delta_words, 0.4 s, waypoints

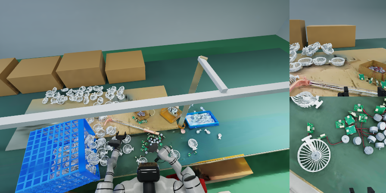R 83 1295 369, -11 99 13, 74 0 68, 29. L -260 1223 593, 8 28 96, 100 1 -8, 62. Camera 1393, -2 75 66, 100 3 0

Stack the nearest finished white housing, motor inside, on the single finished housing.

R left 87 down 26 away 14 cw 1 close 1
